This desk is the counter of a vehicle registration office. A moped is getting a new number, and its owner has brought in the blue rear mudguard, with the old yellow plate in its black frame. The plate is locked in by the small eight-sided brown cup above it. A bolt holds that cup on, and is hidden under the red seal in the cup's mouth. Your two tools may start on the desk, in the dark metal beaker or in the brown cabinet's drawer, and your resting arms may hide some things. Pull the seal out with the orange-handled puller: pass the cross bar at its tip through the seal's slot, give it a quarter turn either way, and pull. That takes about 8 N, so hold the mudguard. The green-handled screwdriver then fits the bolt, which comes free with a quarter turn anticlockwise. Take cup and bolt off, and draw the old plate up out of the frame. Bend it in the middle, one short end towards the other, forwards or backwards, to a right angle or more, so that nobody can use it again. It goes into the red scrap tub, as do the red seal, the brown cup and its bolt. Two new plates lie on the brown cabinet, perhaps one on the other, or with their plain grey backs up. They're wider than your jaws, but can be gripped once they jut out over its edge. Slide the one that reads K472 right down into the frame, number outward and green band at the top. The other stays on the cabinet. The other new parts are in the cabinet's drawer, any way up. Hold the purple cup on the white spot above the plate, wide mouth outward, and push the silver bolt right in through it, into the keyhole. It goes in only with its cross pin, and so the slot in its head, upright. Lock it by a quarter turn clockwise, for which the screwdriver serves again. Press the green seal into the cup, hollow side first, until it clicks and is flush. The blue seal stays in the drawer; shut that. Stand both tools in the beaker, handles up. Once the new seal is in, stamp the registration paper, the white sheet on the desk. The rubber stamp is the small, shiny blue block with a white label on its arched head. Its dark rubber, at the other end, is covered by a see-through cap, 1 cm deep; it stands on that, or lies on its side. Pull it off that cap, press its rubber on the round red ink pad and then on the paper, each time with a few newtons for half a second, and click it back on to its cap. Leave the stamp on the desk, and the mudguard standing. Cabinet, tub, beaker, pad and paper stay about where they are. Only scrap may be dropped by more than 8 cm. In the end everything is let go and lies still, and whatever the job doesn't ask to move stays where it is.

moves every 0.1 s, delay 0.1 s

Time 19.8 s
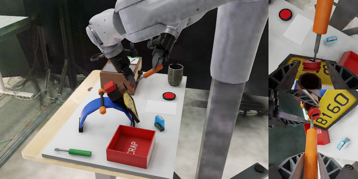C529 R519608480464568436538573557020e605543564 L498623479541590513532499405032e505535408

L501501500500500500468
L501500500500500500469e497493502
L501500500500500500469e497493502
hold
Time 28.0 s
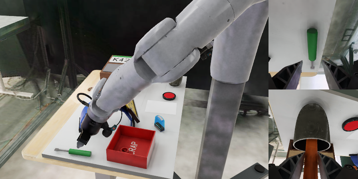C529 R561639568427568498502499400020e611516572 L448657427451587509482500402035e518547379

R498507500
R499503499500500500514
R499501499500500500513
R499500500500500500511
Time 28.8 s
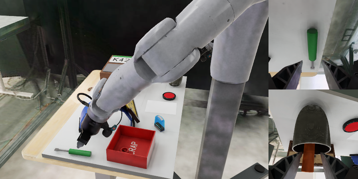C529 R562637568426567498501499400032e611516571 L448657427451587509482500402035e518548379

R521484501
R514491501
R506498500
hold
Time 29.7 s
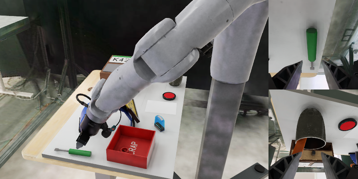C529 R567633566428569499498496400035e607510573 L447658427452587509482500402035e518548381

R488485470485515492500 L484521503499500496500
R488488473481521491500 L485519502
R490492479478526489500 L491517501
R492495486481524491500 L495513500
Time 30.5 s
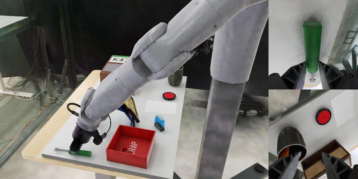C529 R562629552448585498439461431036e599498573 L440668429455589508482500402020e517555397

R497499499 L501500499500500500481
L501500499499500500481
R498499500
hold
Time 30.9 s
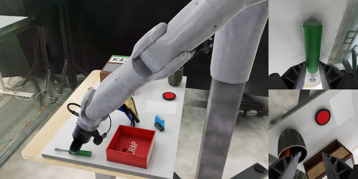C529 R562628552448586498439461431036e599497573 L440668428455589508482500402020e517554396

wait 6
R499500499495506498500 L500490500
R499501497491512496500 L500479500
R497500495488516494500 L497461502
R497500493486518493500 L496450505502499501490
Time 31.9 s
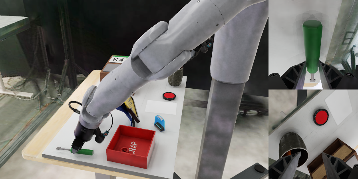C529 R562629551453588496426459447036e599496573 L442662428456590506482498402020e516551390

R494497490486518493500 L506451513502497500490
R493496487485519493500 L516457519502496499490
R492493482483522491500 L526462526502496499490
R491491478481524489500 L527463526501495499490
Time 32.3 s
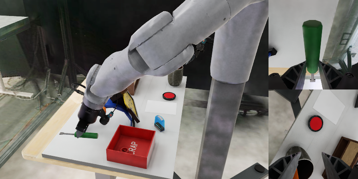C529 R561628546461592489411460477036e600494572 L448648432458590504487498401020e515544380

R487487472477528488500 L529465528501495499490
R486486469475531487500 L528464528502494499490
R485484466474531487500 L529465527502494499490
R485484464473532487500 L528464527501495499490
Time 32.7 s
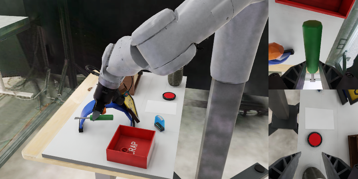C529 R557623532473591469408485536036e601493572 L464634442461592499497497400020e515542378

R485484465474531487500 L532463530501495498490
R486485466475530487500 L535460533502494499490e496502511
R485486467475529487500 L536462535503495498490e494502514
R486487468475528486500 L538467535504496496490
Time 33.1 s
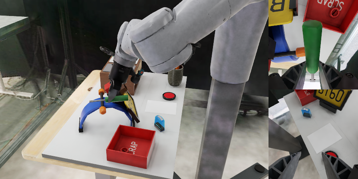C529 R552616517472581448435524572036e603497572 L479620452464593495506497400020e514543381

R486488470476527486500 L535473533505496497490
R486488471477525487500 L532475533506497497490
R486488474478523488500 L531482530507498496490e489489515
R486489476479521488500 L529486529508498495490e488486513
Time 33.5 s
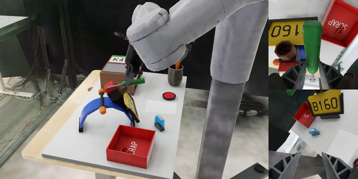C529 R546610506464567435472559576036e605503573 L494612464471596500511504401020e512544387

R485490478480519488500 L524491528509500496490
R484490479481517489500 L526496531512501495490
R481490479480518489500 L528501528512501493490e499499503
R478489478478519488500 L528502526511500493490e498498503
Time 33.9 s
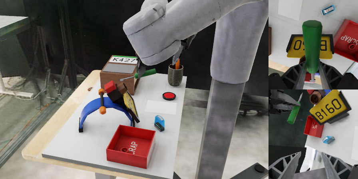C529 R539606497456554428504581559036e607510573 L506611476480597515512517402020e510542390

R479489480479517489500 L516499519508500496490
R481490482482515490500 L512498515506501497490
R486494487487511493500 L507500508503500498490
R491495490491507496500 L503499504e495491502
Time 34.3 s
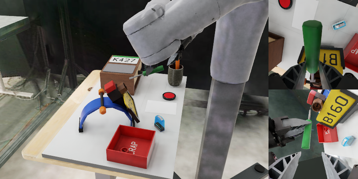C529 R532602490447543426527590533036e608518572 L511612481484596522512524404020e510542391

R496498495495503497500 L500498502e494490501
R499500498 L495496501
L496497502
L497497502
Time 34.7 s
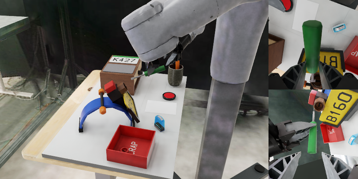C529 R531601489447541426530591528036e608520571 L512612481485596522512524404020e509541391

L497497502
L497497502
L497497502
L497497502
L498498502
L499499501
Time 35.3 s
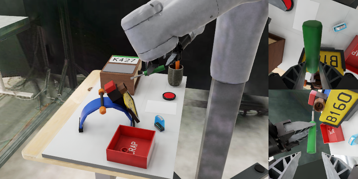C529 R531601489447541426530591528036e608521571 L511611481484596522513524404020e509541392

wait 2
R496502496
R493504492
R489505486
R487507483499499500500
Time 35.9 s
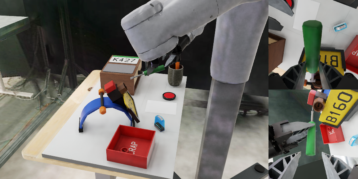C529 R528603486447542426531591529036e609525570 L511611481484596523513525404020e509541392

R488506484
R489504487
R493503490
R495502493
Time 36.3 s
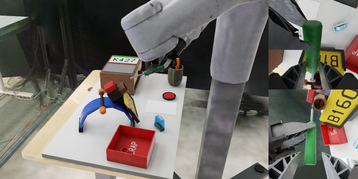C529 R525605482447541425531591528036e609532568 L511611481484596523513525404020e509541392

R498501496500500500463
R500500498500500500463
R501500499500500500478
R501500500500500500481
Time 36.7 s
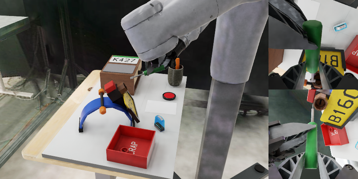C529 R524606481447541426531591528020e608535567 L511611481484596523513525404020e509541392

R501500500500500500481
R501500499500500500481
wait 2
L500500500500500500518
L500500500500500500518
L501493499500500500514
L502486497
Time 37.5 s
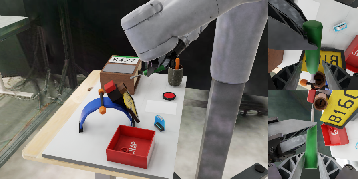C529 R524606480447541426531591528020e608535567 L512611481485596523512525404036e509539391

L499480494502499500520e494482490
L497477491504498499520e495479483
R497499502492500492490 L481496489511495494510
R493498503484500483490 L468515489519492489500
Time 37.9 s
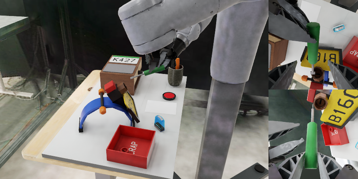C529 R524606480449540424534591526020e608535567 L511604480487595529514531406055e509535386

R485501504487501487490 L460530481521488486500
R482503502493501494490 L460534479521488484500
R489502500497500498490 L463533479518489486500
R494499500 L468529482515490489500
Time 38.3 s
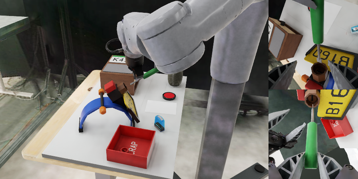C529 R520607481455536419548587512020e606540566 L494613476499580560536557426056e519538368

R497498500 L480522488510493491500
R498499501 L486517490507495494500
R498499501 L494509495504498497500
R498499501 L500507496
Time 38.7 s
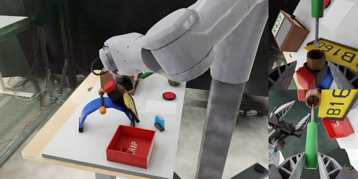C529 R520607481455536418548587512020e606540565 L487618473501572569545562435056e522540366

R498499501 L502504499
R498499501 L502503499
L503503499
L503503499
